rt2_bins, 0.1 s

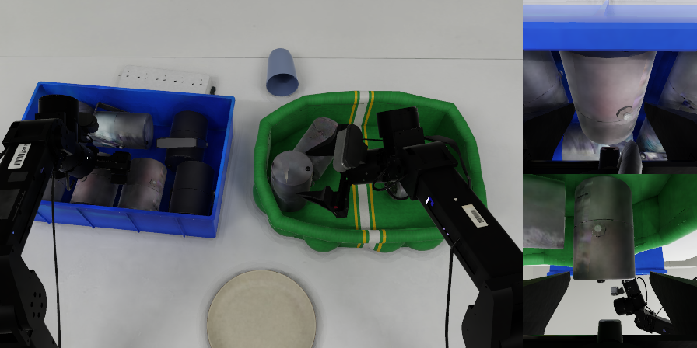R 401 -78 118, 18 85 -50, -98 22 2, 88. L 441 328 50, 33 -4 -94, 9 100 -1, 87. Camera -33 -5 862, 50 1 -86, 1 -100 -1

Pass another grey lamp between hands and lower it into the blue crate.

0 129 133 125 128 128 128 0 124 128 140 128 127 128 0
